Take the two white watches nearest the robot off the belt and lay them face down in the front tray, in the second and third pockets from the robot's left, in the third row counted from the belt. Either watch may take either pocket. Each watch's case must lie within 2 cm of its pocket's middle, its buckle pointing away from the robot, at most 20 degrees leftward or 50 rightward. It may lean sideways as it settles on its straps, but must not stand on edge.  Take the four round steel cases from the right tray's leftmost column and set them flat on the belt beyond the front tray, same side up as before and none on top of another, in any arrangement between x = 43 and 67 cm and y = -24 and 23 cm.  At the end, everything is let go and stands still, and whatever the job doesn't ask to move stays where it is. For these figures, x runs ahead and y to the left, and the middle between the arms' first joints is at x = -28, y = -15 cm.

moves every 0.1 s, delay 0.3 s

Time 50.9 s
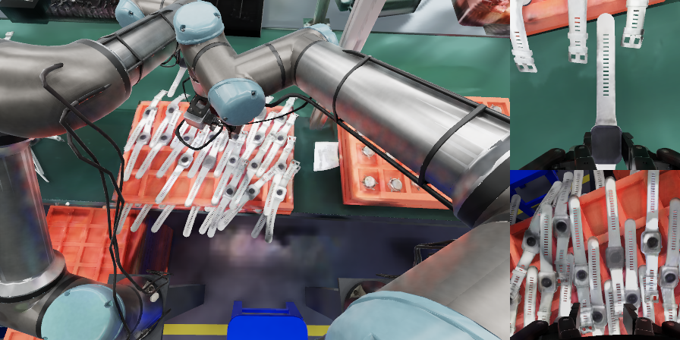C568 R480654337500600500410500545050 L439677420501600502404500528035

L499486501
L499490501
L499493501
L499495501
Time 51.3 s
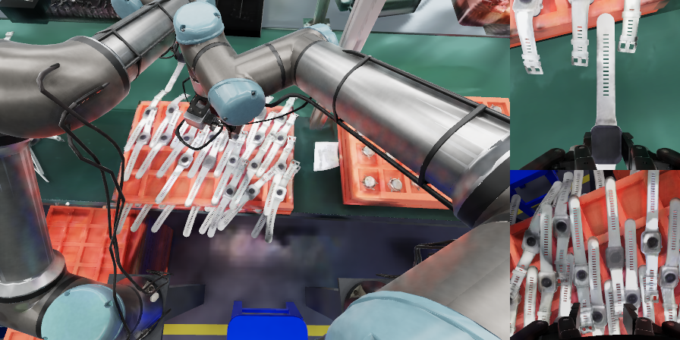C568 R480654337500600500410500545050 L439672420500600500404500528035

L499497501
hold
hold
hold
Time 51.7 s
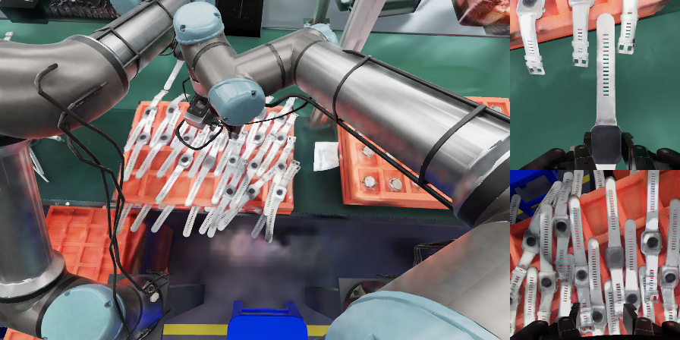C568 R480654337500600500410500545050 L439670420500600500404500528035

hold
hold
L501502500
L501502499
L501502499
L500502499
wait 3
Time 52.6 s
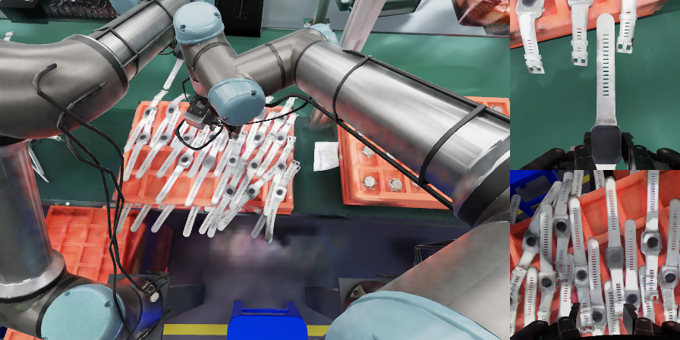C568 R480654337500600500410500545050 L439670420500600500404500528035

R495498503502500504500 L500495497498500496490
R491496505504500507500 L499490494497501492490
R486494507505500510500 L498485492496501489490
R484493509506500512500 L496481492496502487490
R483492509506500513500 L495479489496502486490
R482492510506500513500 L494480486496502485490
R482492510507500513500 L493482484496501485490
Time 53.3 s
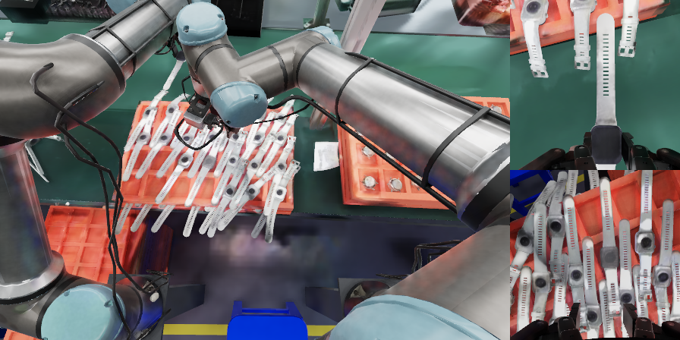C568 R477654338495600503411494544050 L439669419506600497404507529035

R482492510507500514500 L492483482496501484490
R486494508505500510500 L493487485497501488490
R486494508505500511500 L493488485497501488490
R486493508505500511500 L493487484497501488490
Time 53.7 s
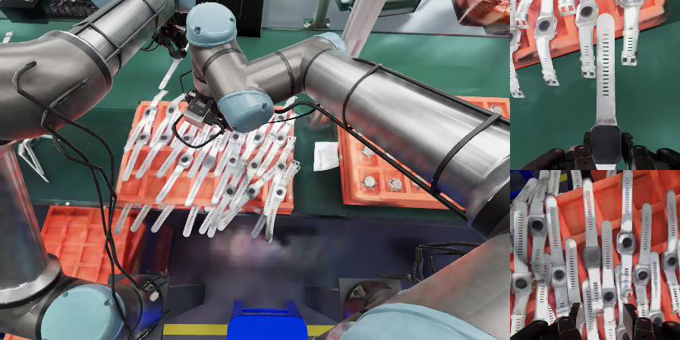C568 R473652340484598508412482544050 L438665415518598493406520529035

R485493508506500512500 L492487483497501487490
R483492509506500513500 L492486481496502486490
R487494507505500510500 L493488485497501489490
R486493507505500510500 L493488485497501488490
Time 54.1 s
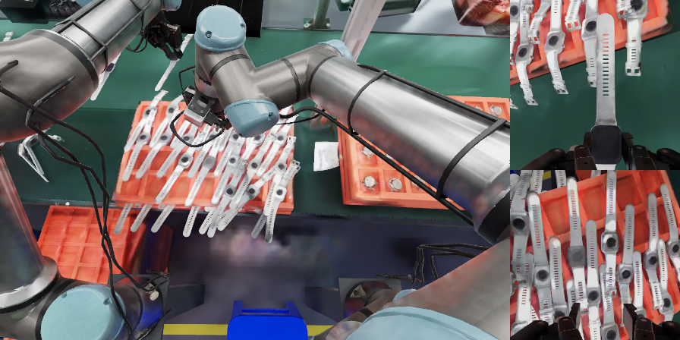C568 R469651342475596512414472543050 L436662411528595490409530529035

R486493508505500510500 L493488485496501488490
R485493509506500511500 L492487483496502487490
R483492509506500513500 L492486481496502486490
R487494507505500510500 L493488485497501489490
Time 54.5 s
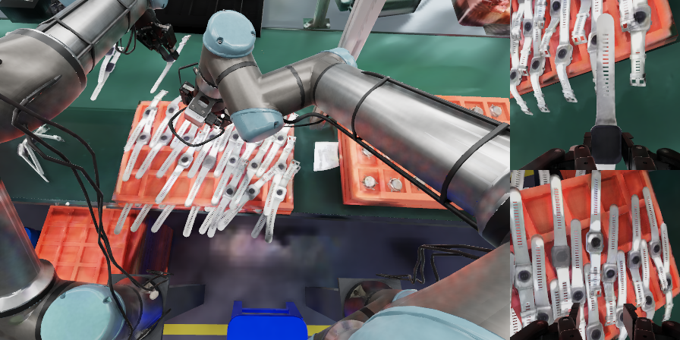C568 R466649344466593516417463541050 L435660407538592487413540529035

R486494507505500510500 L493488485497501488490
R486495508505500510500 L493488484496501488490
R485494509506500511500 L492487483496501487490
R483494509506500513500 L492486481495502486490
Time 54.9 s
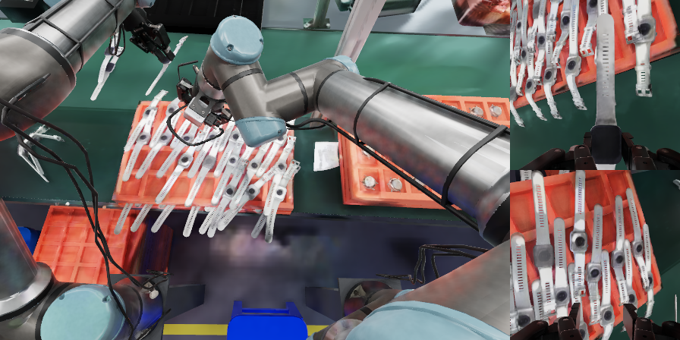C568 R462647346458588521421453539050 L433658403547587483418550529035

R487495507505500510500 L493488486497501489490
R487495507505500510500 L493487485496501488490
R486494508505500511500 L493487486496501488490
R485494508505500512500 L492486484496501487490
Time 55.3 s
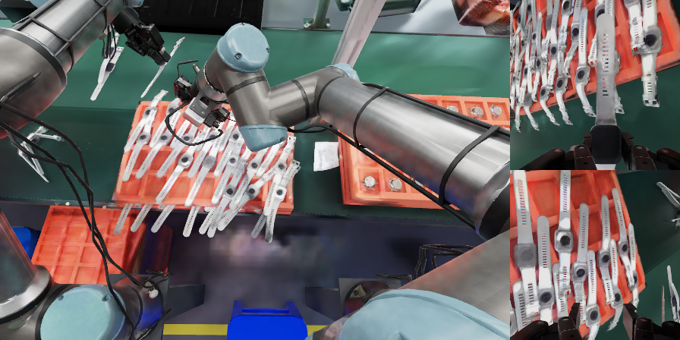C568 R458646348450583525426444537050 L431655399555580479424559527035

R483493509506500513500 L492486483495501486490
R487495507505500510500 L493489486497501489490
R487495507505500510500 L493489486496501489490
R486495508505500510500 L493489485496501488490
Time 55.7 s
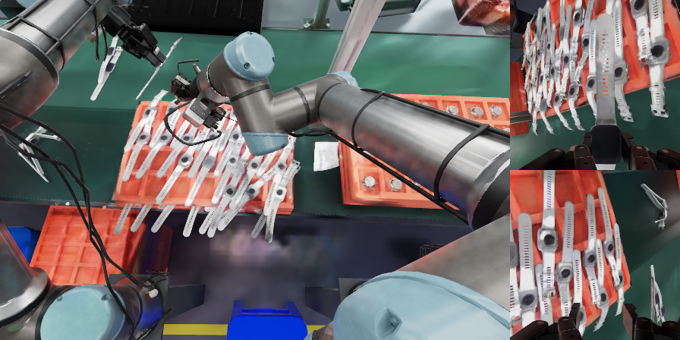C568 R455644350443577528431436534050 L430652395563574475431568526035

R485494509505500511500 L492488484496501487490
R484493509506500512500 L491487482495502486490
R487495507504500510500 L493490487496501489490
R487495507505500510500 L493489486496501489490
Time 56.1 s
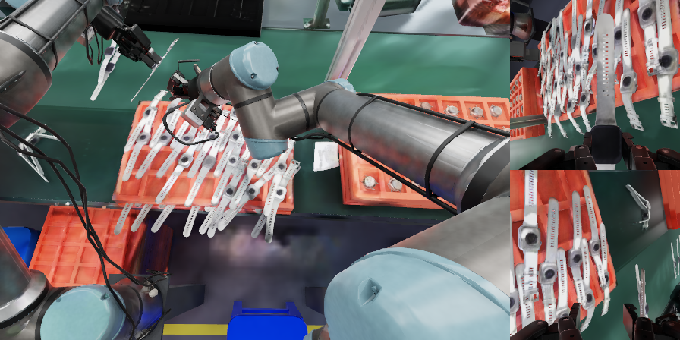C568 R452643352436570532437429531050 L428650391569566472438575524035

R486495507505500511500 L493489486496501488490
R485494508506500512500 L492488484495501487490
R484493509506500513500 L491487482495501486490
R487495507505500510500 L493489486496501489490
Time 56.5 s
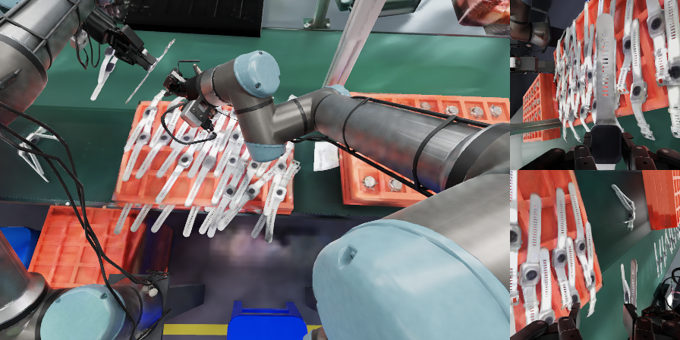C568 R448641353430563534443422528050 L427648387575558469446581521035

R487494507505500510500 L492489486496501489490
R487494507505500510500 L492489486496501488490
R485493508505500511500 L491488484495501487490
R483492509506500513500 L491487482495501486490
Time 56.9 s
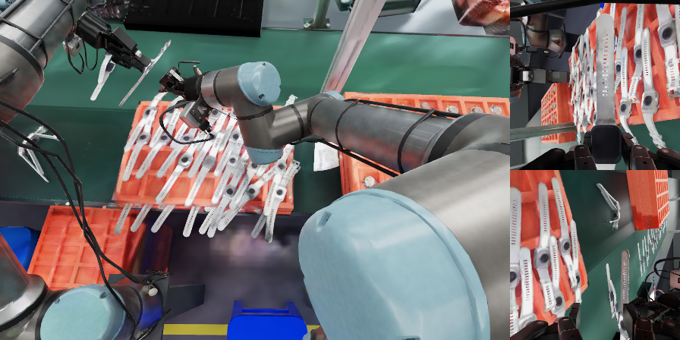C568 R445640355425554537451416524050 L425645383580548466455587518035

R487494507505500510500 L493489486496501489490
R486494507505500510500 L493489486496501489490
R486494507505500511500 L492489486496501489490
R484493508505500512500 L492488484495501487490
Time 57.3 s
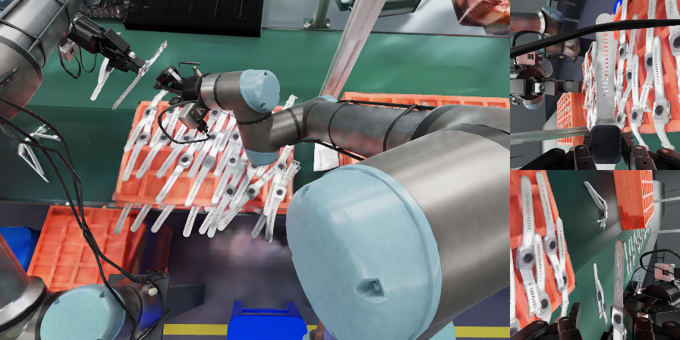C568 R441638357420545540459411520050 L423643379585538463465592515035

R483493509506500512500 L491487483495501487490
R486494507505500510500 L493489486496501489490
R487494507505500509500 L493490487496501490490
R488495506504499509500 L493490488496501490490
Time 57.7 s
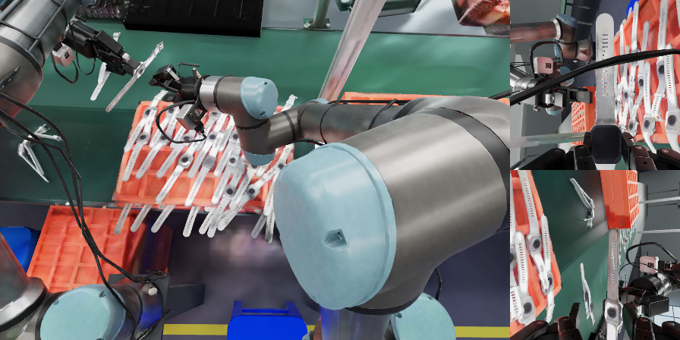C568 R438637359417536541467407516050 L421640376587528461474596511035

R488495506504499509500 L493490488496501490490
R488495506504499509500 L493490488496501490490
R488495505504500509500 L493491488496501491490
R489495505504500508500 L494492489496501492490
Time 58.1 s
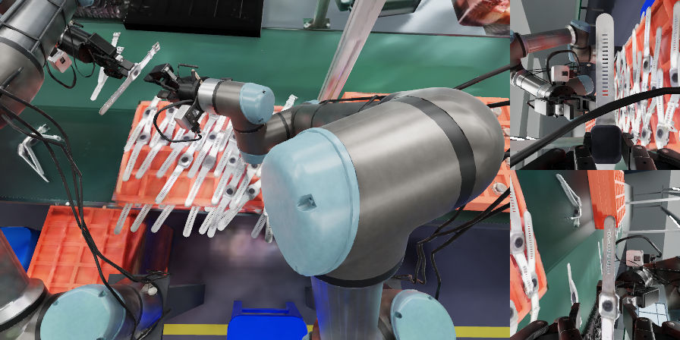C568 R435636361414528543475404513050 L420638372589519459482598508035

R491496504503500507500 L494493491497501493490
R492496504503500506500 L495494492497501494490
R493497504503500505500 L495494493498500494490
R493497503503500505500 L495494493498500494490
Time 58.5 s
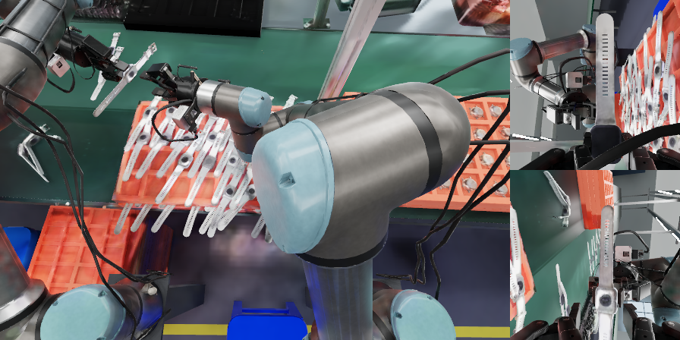C568 R432634362412521543482402509050 L418636369590511457490599504035

R493497503502500505500 L496495493498500495490
R494498503502500504500 L496495494498500495490
R494498503502500504500 L496496494498500496490
R495498503502500504500 L497496495499500496490
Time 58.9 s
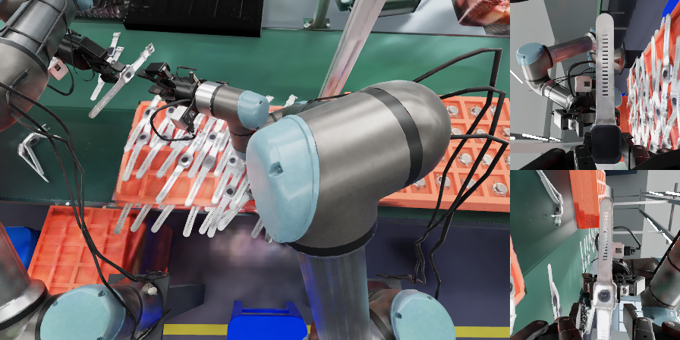C568 R431634363411516544486401507050 L418635368590506457495600502035

R495498502502500503500 L497496496499501497490
R496498502501500503500 L497497496499501497490
R496499502 L497497496
R496499502501500502500 L497497497499500497490
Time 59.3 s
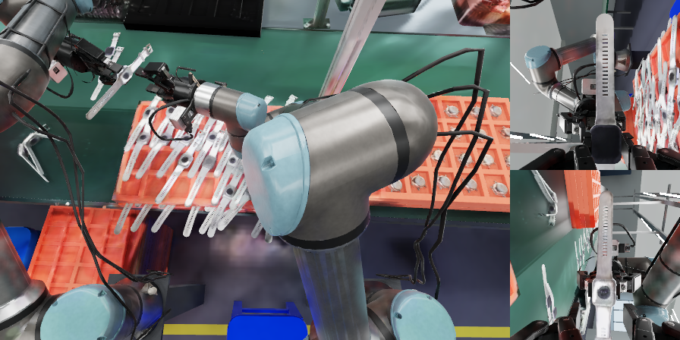C568 R429633364411512544489401505050 L417634366590502457498600500035

R496499502501500502500 L497497497
R497499502501500503500 L497497497499500497490
R497499502501500503500 L497497497
R497499502 L497497497
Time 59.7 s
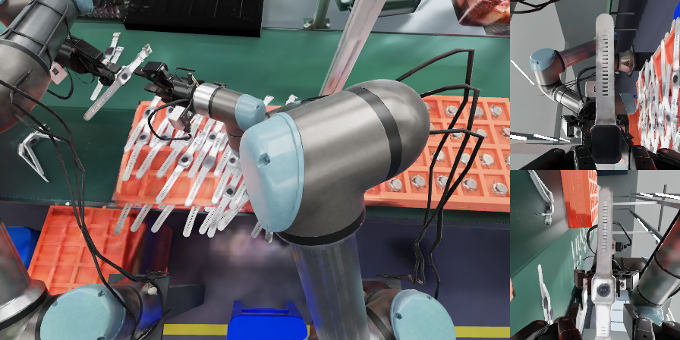C568 R429633364411510544491401505050 L416633365590499456500600499035

R497499502501500502500 L498497497499500497490
R496499501501500502500 L498497497
R496498501502500502500 L498497497
R497499501 L498498497499500498490
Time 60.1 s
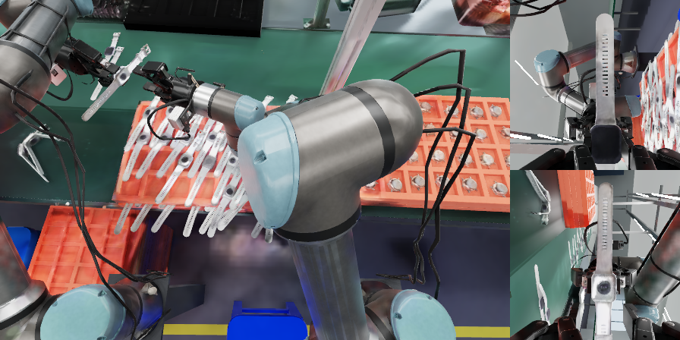C568 R428632365411508544493400504050 L416633364590497456502600498035

R498499501 L498498498
L498499499
hold
hold
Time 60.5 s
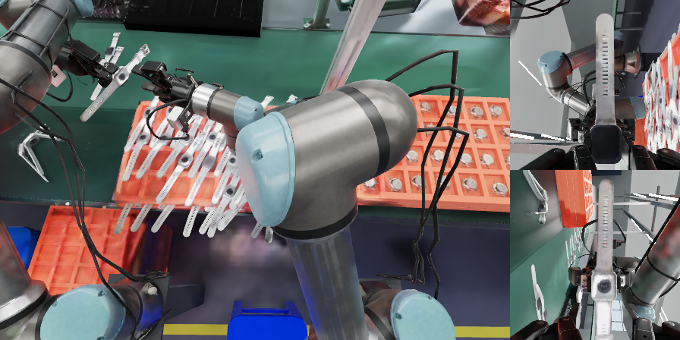C568 R427632365411506544495400503050 L416632364590495456504600497035

hold
hold
hold
hold
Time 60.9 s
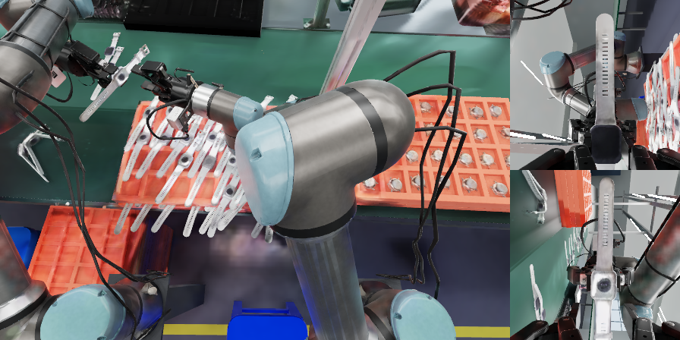C568 R427632365411505544495400502050 L415632364590495456505600497035

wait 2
R498500504
R496499508
R495499511499500501500
R494499512
R494499512
R494500511
R494500511
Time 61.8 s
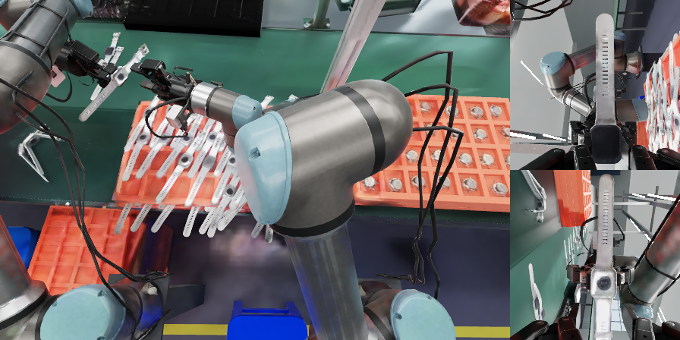C568 R426632366411505544495400502050 L415632364590495456505600497035

R494500510
R494500509
R494500508
R496500506
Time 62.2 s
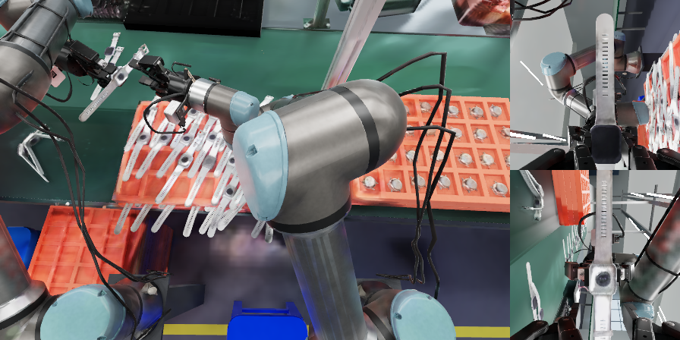C568 R425632369410505544496400503050 L415632364590495456505600497035

R496500505
R496500504
R495500504
R495500504
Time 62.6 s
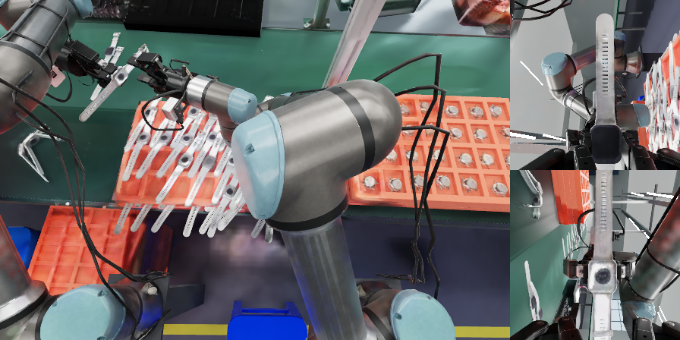C568 R424631371410505544496400503050 L415632364590495456505600497035

R495500503
R496501503
R496501503
R497501503
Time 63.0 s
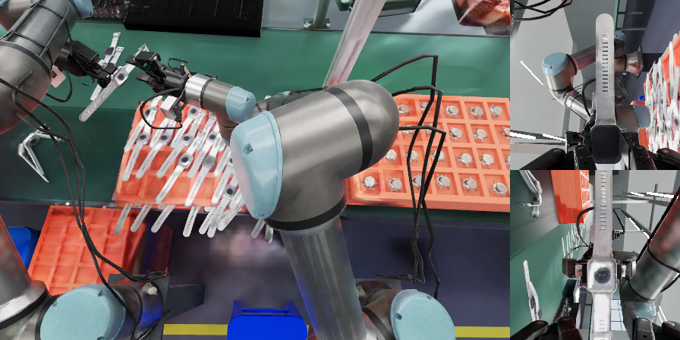C568 R422631372410505544496400503050 L415632364590495456505600497035

R497501503
R497500503
R496500502
R496500502
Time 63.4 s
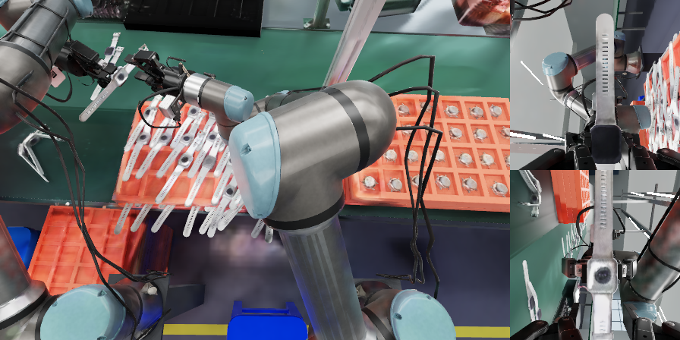C568 R422631373410505544496400503050 L415632364590495456505600497035

R496500502
R497501502
R497501502499500500460
R497501502499500500460
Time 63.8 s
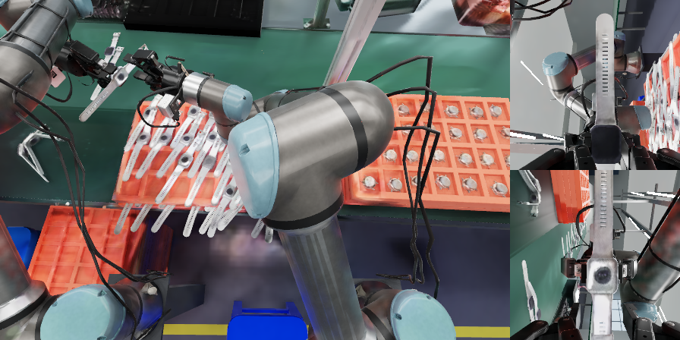C568 R421631373410505544496400503050 L415632364590495456505600497035

R498501501499500500460
hold
R499500501500500500461
R500500501500500500475
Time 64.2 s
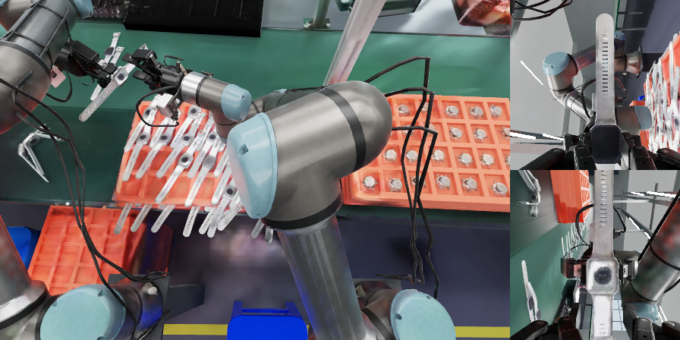C568 R420631374410505544496400503039 L415632364590495456505600497035

R500501500500500500479
R500501500500500500479
R500501500500500500479
hold
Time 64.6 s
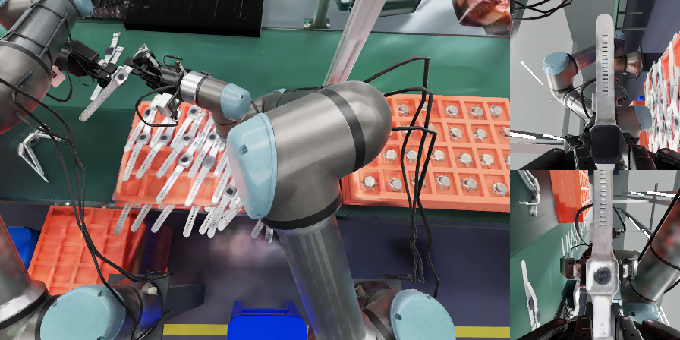C568 R420631374410505544496400503021 L415632364590495456504600497035

L500500500501500500518
L500500500501500500518
L500500500500500500518
L500500500500500500518
L500500500500500500513
hold
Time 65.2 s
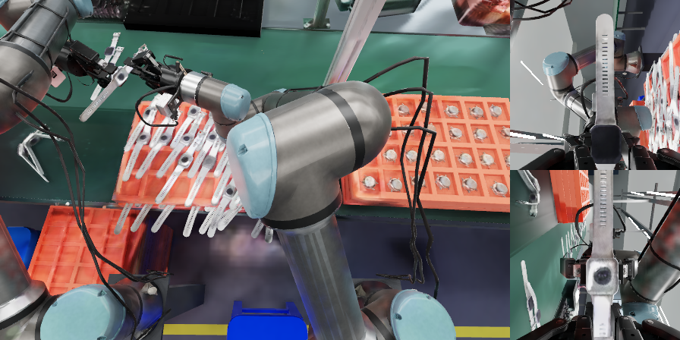C568 R420632374410505544496400503021 L415632364590495456505600497040

R505500496498500496490 L497500501501500502500
R509502492497500493490 L494500502502500503500
R513502490496500491490 L491501503502500505500
R513505487494500488490 L489500503503500506500
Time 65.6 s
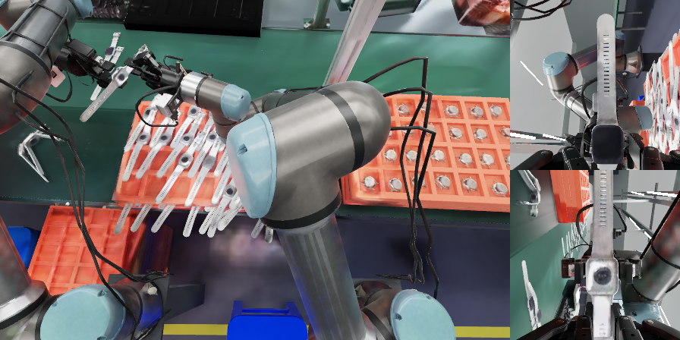C568 R420632374410506544496400504021 L415632364590495456504600497053

R512508485493500485490 L487500503503500506500
R511510484492500483490 L487500503503500507500
R509512483492500481490 L487499502503500507500
R508514481491499481490 L487499502504500507500
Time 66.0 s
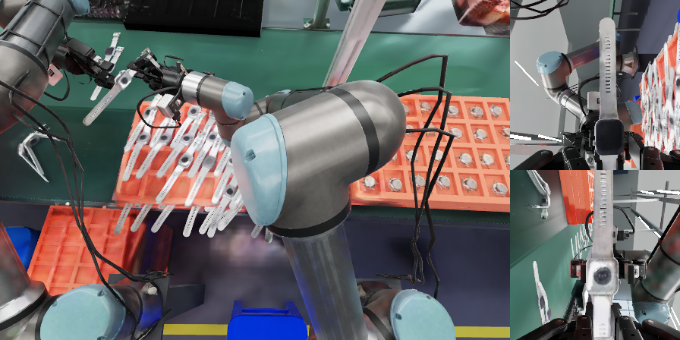C568 R422634371411515544487401508021 L414632364590499456501600499053

R507514481491499481490 L487499501504500507500
R507515481491499480490 L487499500504500507500
R507515481491500480490 L487498500503500507500
R507515481491500480490 L487498499503500507500
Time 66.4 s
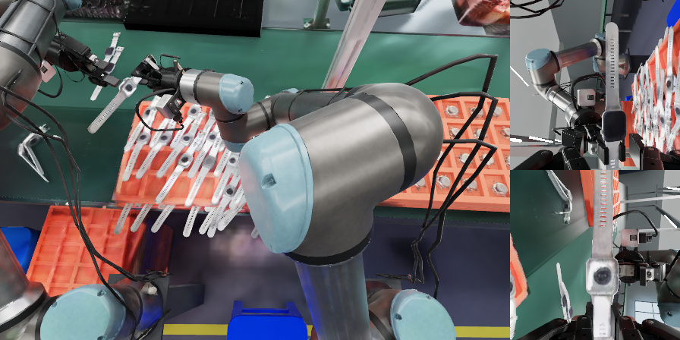C568 R425637367415532542472405515021 L411632365590505456495600502053

R507515481491500480490 L487499499503500507500
R507515480491500480490 L486499499503500507500
R507515481491500481490 L487499499503500507500
R507515481491500480490 L486499499503500507500
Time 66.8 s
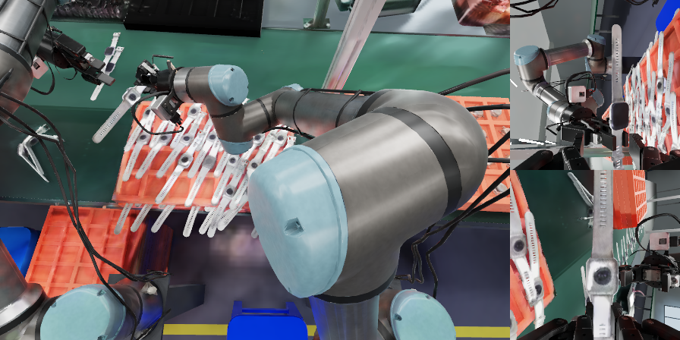C568 R426641363421548539457412522021 L408632365589512456489599505053

R507514481491500480490 L487499498503500507500
R507513482491500481490 L487499498503499507500
R507513481491499480490 L487498498503499507500
R507513481491499480490 L487498499503499507500
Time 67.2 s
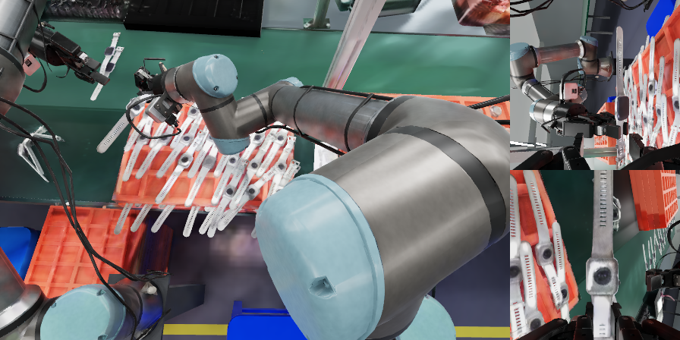C568 R428645358431564534443423529021 L405631364588518456484598508053

R507512482491499481490 L487498499503500507500
R507512481491500481490 L486499499503500507500
R507512481491500480490 L486499499503500507500
R507512482491500481490 L487499498503500507500
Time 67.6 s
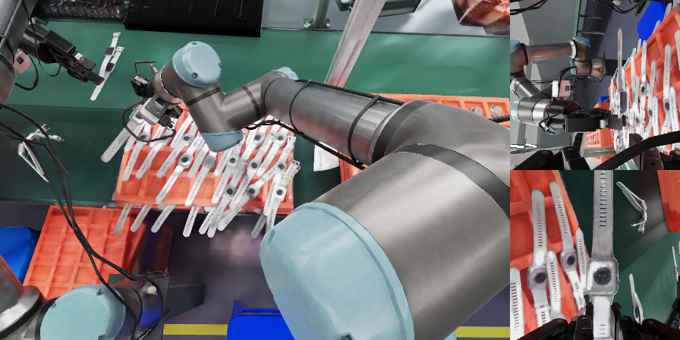C568 R429649354442577528432436535021 L402631364587525457478597511053

R507512482491500480490 L487499498503500507500
R507513482491500480490 L487499498503500507500
R507513482491500480490 L487499499503500507500
R507514482491500481490 L487499499503500507500
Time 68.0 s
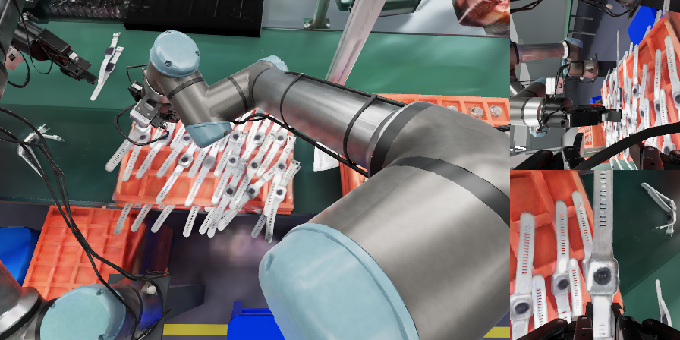C568 R431652350454586522423449539021 L399631364585530458473595513053

R507513483492500482490 L487499499503500506500
R506512484492500483490 L488499499503499506500
R505511486493500485490 L489499499503499505500
R504510488494500486490 L490499499502499505500
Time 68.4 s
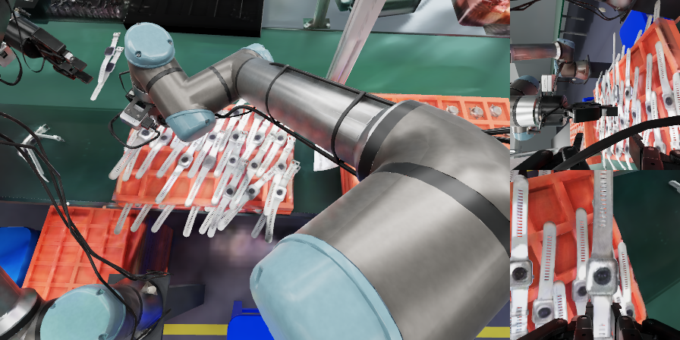C568 R433656345470594514416467542021 L396630364583537458467593516053

R504510490494500488490 L491499499502500504500
R503509492495500489490 L492499499502500504500
R503509493495500490490 L493499499502500504500
R503508494496500491490 L493499499501500504500
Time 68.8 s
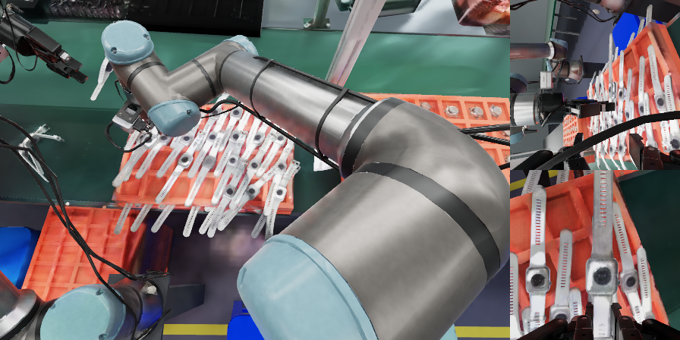C568 R434659342483598509412481544021 L394630363582541460463591518053

R502507495496500491490 L494500499501500503500
R502506495497500493490 L495500499
R501506497497500494490 L495500499501500502500
R501505498498500496490 L495500499
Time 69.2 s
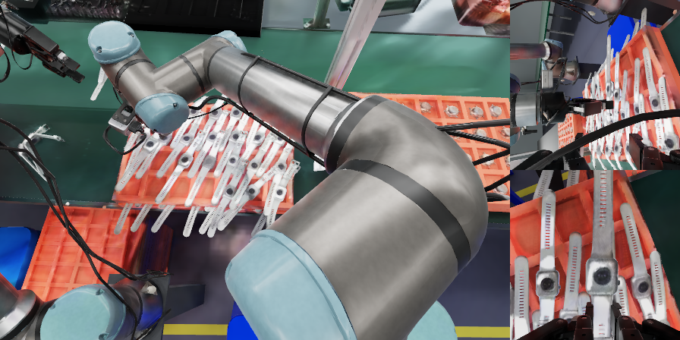C568 R435661340491599504411490544021 L392630363580544460460590520053

R501505499498500497490 L495500499501499502500
R500505499 L496500499
R500505499 L496500500
R500504499500500498490 L497500500500500502500
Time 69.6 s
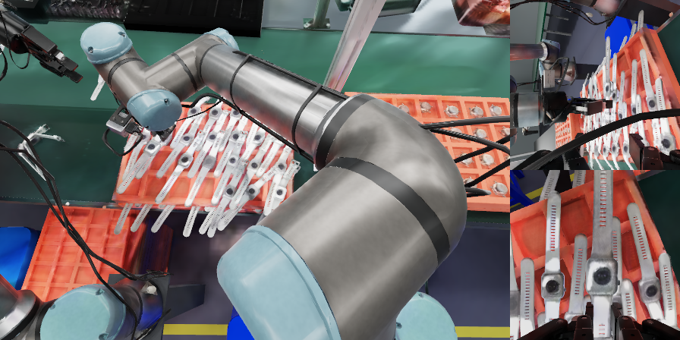C568 R435663339495600502411495545021 L391630363580546460459589520053

R500504500 L497500500
R500503500 L497500500
R500503500499500498490 L497499500501500502500
R500503500 L497499500
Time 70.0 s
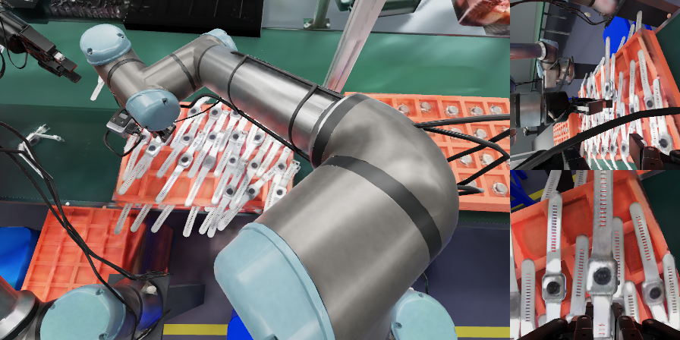C568 R435664338497600501411497545021 L390630363579547461458588521053

R500503500 L497499500
R500503500 L497499500
R500503500500500499490 L497500499500499501500
R500504500 L497500499500499501500
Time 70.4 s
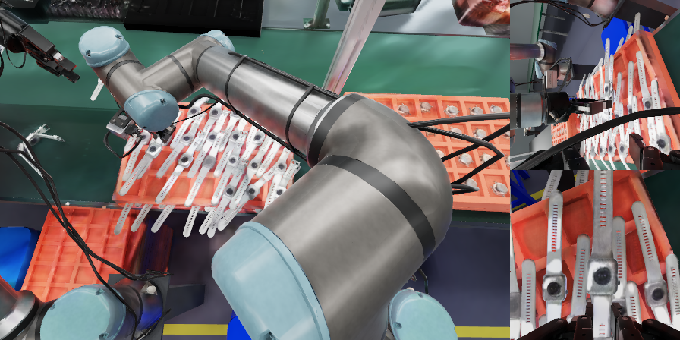C568 R435665338498600501410498544021 L390630363578548461457588521053

R500504500500500498490 L497500500501500502500
R500503500 L497500500
L498500500
hold
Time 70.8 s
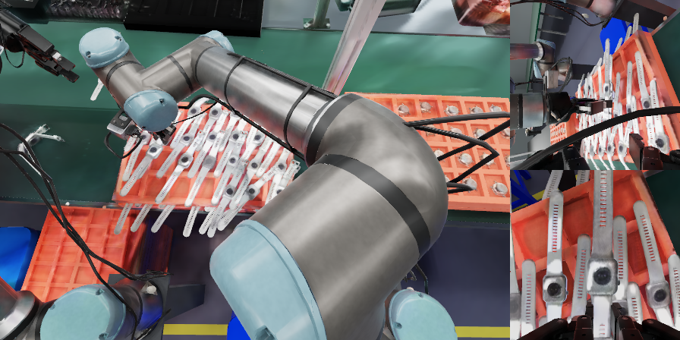C568 R435666338499600500410499544021 L389630363578549461456587522053

hold
hold
hold
hold
